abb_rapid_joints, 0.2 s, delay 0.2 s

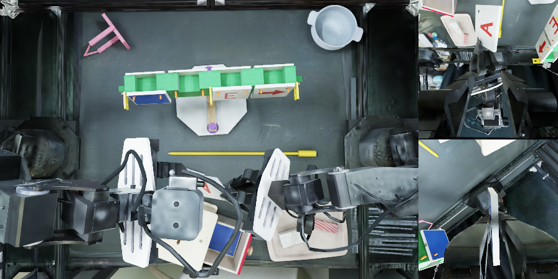R joints 9 -14 14 2 46 -139, -74 -33 300, -15 67 -73, -81 34 47, 7. L joints -11 -1 -26 6 79 -11, -57 28 414, -2 -61 -79, 100 0 -3, 35. Camera 4 -9 862, 4 1 -100, 0 -100 -1
T_ROB_R: MoveAbsJ [8.8,-14.2,13.9,2.2,45.7,-139.2], vmax, fine, tool0;
T_ROB_R: g_MoveTo 6.9;
T_ROB_L: MoveAbsJ [-10.6,-1.3,-25.9,6.3,78.8,-11.1], vmax, fine, tool0;
T_ROB_L: g_MoveTo 35.2;

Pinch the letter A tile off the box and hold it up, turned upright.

T_ROB_R: MoveAbsJ [12.4,-17.5,15.6,-15.0,41.3,-152.7], vmax, fine, tool0;
T_ROB_R: g_MoveTo 0.0;
T_ROB_L: MoveAbsJ [-10.4,-0.7,-25.9,6.3,78.8,-11.1], vmax, fine, tool0;
T_ROB_L: g_MoveTo 34.3;
